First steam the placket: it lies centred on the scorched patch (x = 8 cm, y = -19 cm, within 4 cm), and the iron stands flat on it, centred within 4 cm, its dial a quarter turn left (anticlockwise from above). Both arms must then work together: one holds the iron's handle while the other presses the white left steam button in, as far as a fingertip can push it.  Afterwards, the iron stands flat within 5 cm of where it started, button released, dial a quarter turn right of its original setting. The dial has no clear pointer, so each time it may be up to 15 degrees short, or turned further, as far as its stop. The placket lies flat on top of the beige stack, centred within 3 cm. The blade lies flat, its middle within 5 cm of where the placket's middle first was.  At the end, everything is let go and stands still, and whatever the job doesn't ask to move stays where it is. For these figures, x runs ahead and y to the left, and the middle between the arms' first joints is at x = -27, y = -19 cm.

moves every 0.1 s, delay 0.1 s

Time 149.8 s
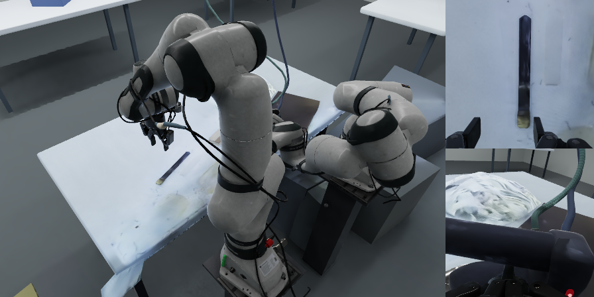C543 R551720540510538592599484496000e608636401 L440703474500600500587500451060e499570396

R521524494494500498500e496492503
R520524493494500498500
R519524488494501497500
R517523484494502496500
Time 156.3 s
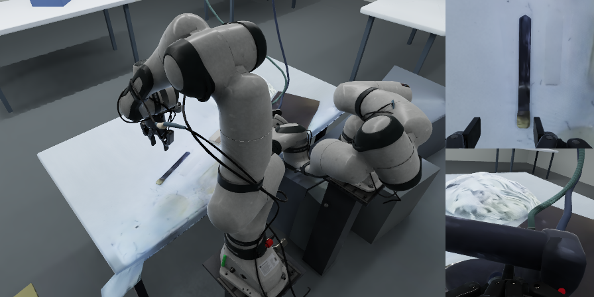C543 R553720539508538592599483498000e612638399 L440703474500600500587500451060e499570396

R477522491494502498500
R475522496494501498500
R478522500494500499500
R483523503494500499500
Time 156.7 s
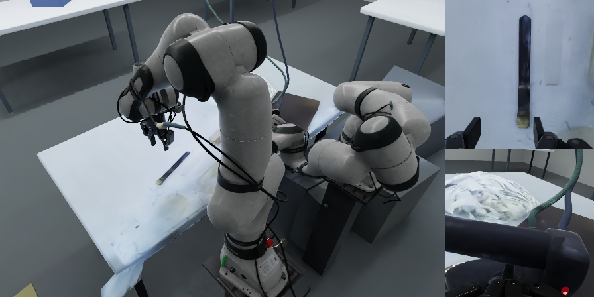C543 R551720539510538592598483496000e611639399 L440703474500600500587500451060e499570396

R492522504494499499500
R501520504495499499500
R508520502495499499500e485493505
R516521500495499499500
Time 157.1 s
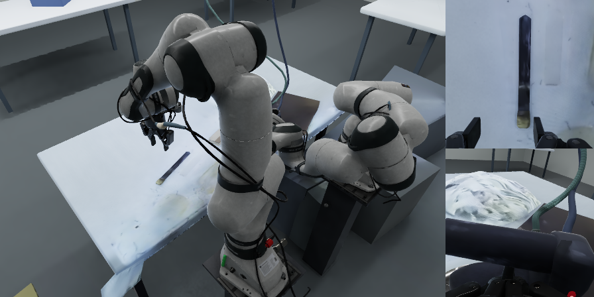C543 R551720540509538592599483497000e609639400 L440703474500600500587500451060e499570396

R520522495495501498500
R523523490495502498500
R520520488494502498500e502486501
R519521484494502498500
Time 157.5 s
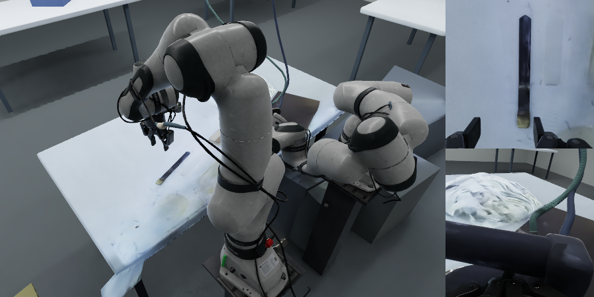C543 R552720541508538592599484498000e610639400 L440703474500600500587500451060e499570396

R516521481494502498500
R515522480494503497500
R512521480494503497500
R510522480494503497500
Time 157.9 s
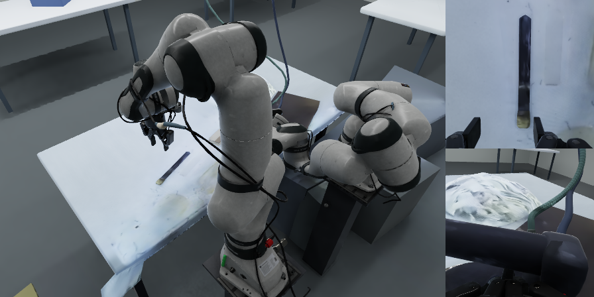C543 R553720540507538592599484499000e612640399 L440703474500600500587500451060e499570396

R507523480494504497500
R505524479494504497500
R505524480494504498500
R505524480494504498500
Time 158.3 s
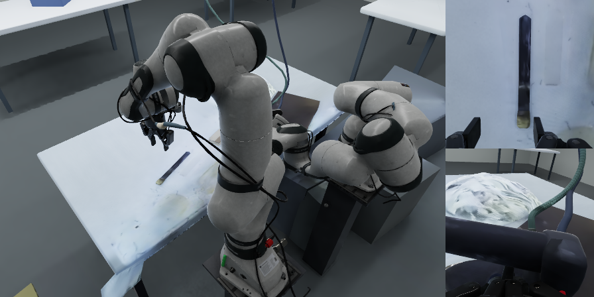C543 R553720539506538592599484500000e613640399 L440703474500600500587500451060e499570396

R505523481494504498500
R505522481494504498500
R500500500500500500500
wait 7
Re491486504
Re484474508
Re476462512
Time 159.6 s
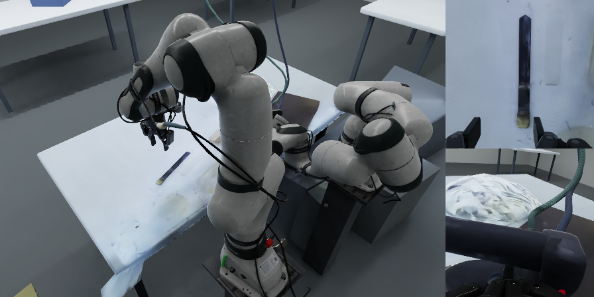C543 R553719539506536593599484500000e612639399 L440703474500600500587500451060e499570396

R501503499497501500500e470452517
R502505498495502501500e471452518
R502505498495502501500
R502504498496502500500
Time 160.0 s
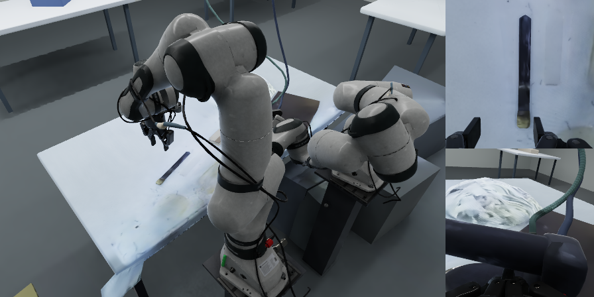C543 R553719539506536593599484500000e607630402 L440703474500600500587500451060e499570396

R500501498
hold
R500500499503498499500
R500500499503498499500
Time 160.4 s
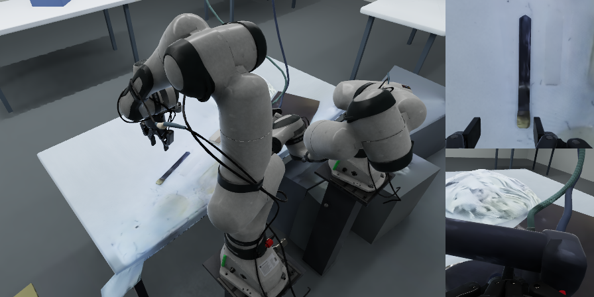C543 R553720539508540591599484499000e603624405 L440703474500600500587500451060e499570396

R500505496502498498500
R500512493500498497500
R504515486
R508516479
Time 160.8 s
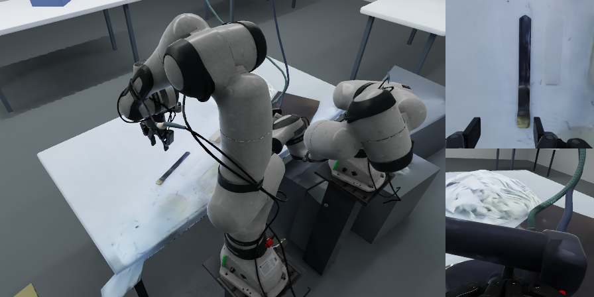C543 R553720539507539592599483499000e604624405 L440703474500600500587500451060e499570396

R500516478
R493516478
R486516484
R479515489
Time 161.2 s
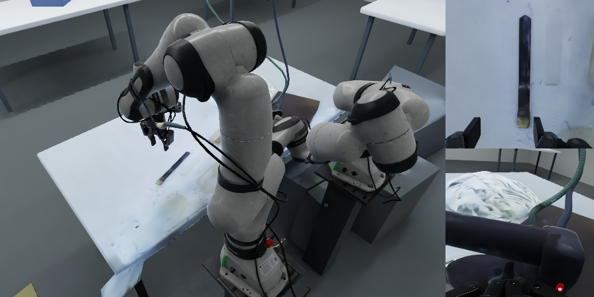C543 R553720537507538592598482500000e606624404 L440703474500600500587500451060e499570396

R475515494497500499500
R472515500497500500500
R475516505496499500500
R479514509496499499500
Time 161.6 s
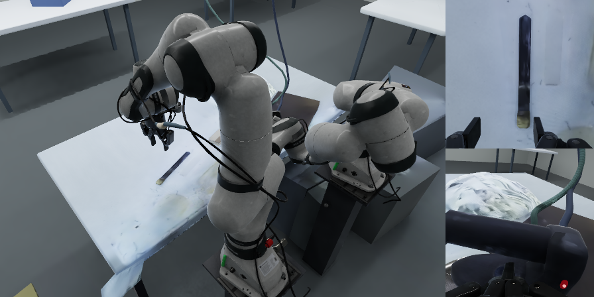C543 R551720536508537592598483498000e605624404 L440703474500600500587500451060e499570396

R487512511497498499500e477508507
R493513514497498499500
R503514512497498499500
R512511509497499499500e492505501
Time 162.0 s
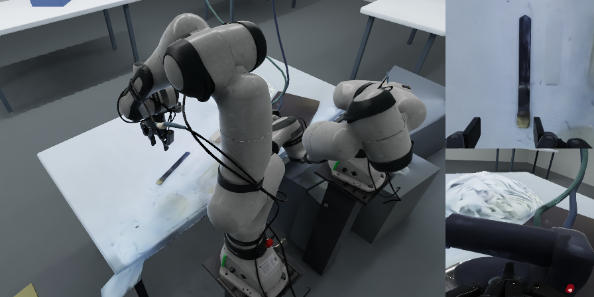C543 R550720538508538592599483499000e603624405 L440703474500600500587500451060e499570396

R518510505497499499500
R523510501e505500498
R524510496e509498497
R523510491
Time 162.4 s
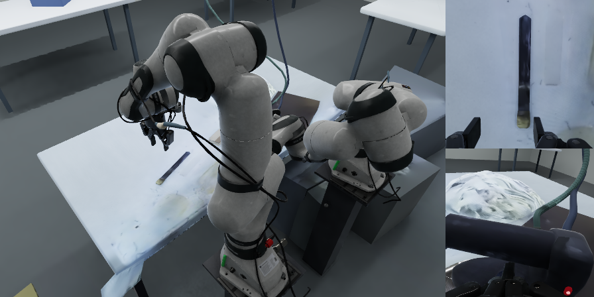C543 R551720538506539592599483500000e604624405 L440703474500600500587500451060e499570396

R516510486e512495498
R511511483e511495498
R500511484
R492512486
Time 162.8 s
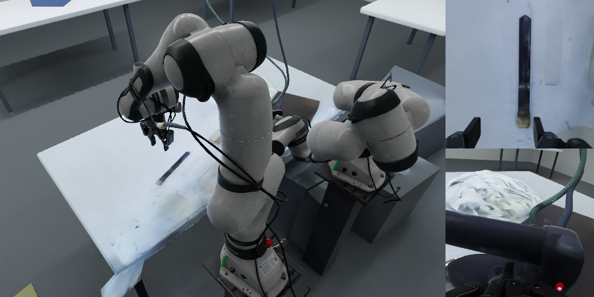C543 R553720536505538592598482502000e606623404 L440703474500600500587500451060e499570396

R484513490
R477512493
R475512499
R474510504
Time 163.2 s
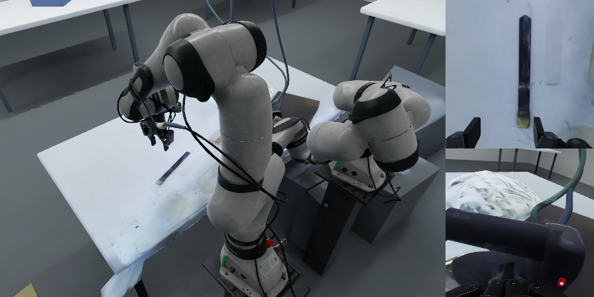C543 R552720535507538592598482500000e606623404 L440703474500600500587500451060e499570396

R479510509
R485509512
R495507513
R503507514e487510502
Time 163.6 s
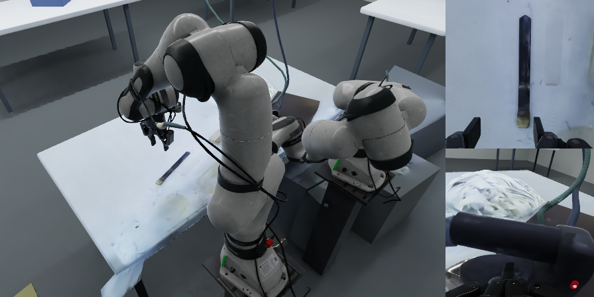C543 R549720536508539592599483499000e603623405 L440703474500600500587500451060e499570396

R511508513
R519507512
R525505507
R530504503
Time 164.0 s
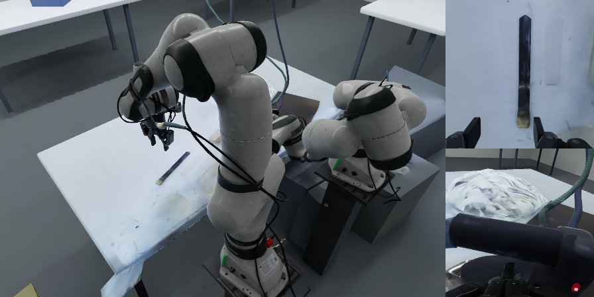C543 R549720537505540591599484501000e603622405 L440703474500600500587500451060e499570396

R530504498501501497500
R525503492e516494496
R518505489
R507505486
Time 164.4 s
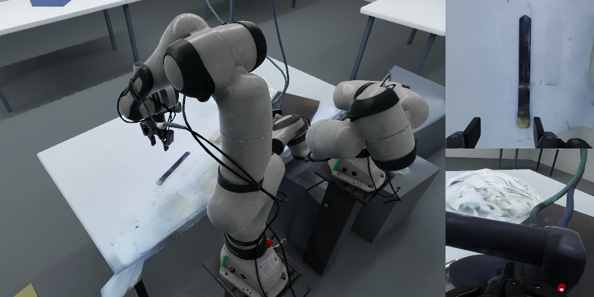C543 R553720536505540592599483502000e605622405 L440703474500600500587500451060e499570396

R497506488
R488508490
R481508495
R474509498
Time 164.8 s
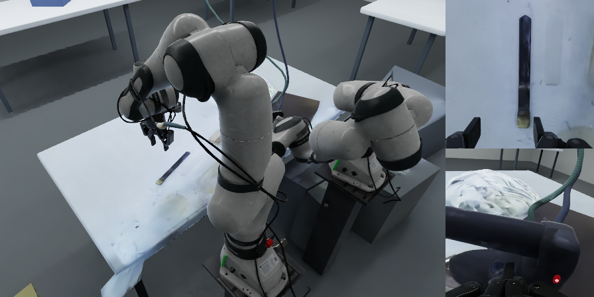C543 R553720534506539592598483501000e607622404 L440703474500600500587500451060e499570396

R474510504
R473511509
R479511513
R486511516
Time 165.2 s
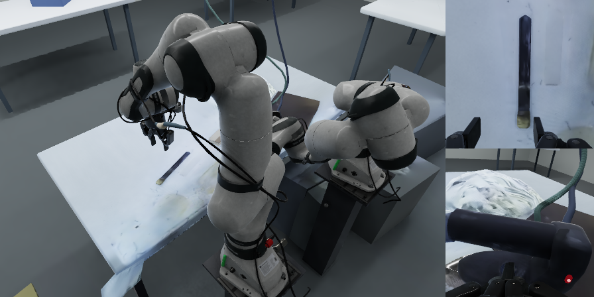C543 R550720535507539592599484499000e605622405 L440703474500600500587500451060e499570396

R496510516
R504510516499498498500e485514502
R511510515
R520510512
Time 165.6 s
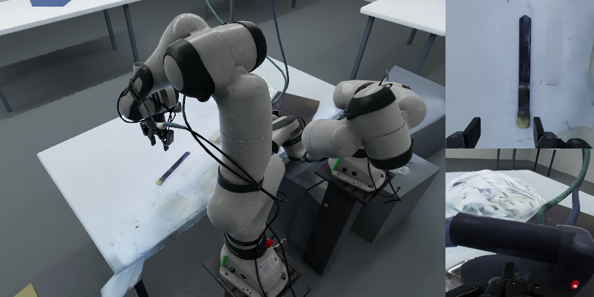C543 R549720537507540592599484499000e603622405 L440703474500600500587500451060e499570396

R525511507
R529508503500500497500
R530507502500502497500
R527507498500502497500
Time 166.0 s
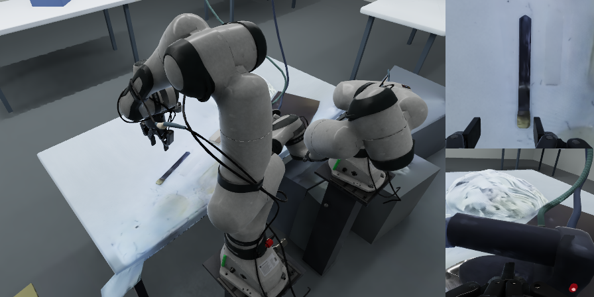C543 R552720537505540592599484502001e604623405 L440703474500600500587500451060e499570396

R520506494
R514508491
R511509491
R508511490499503499500
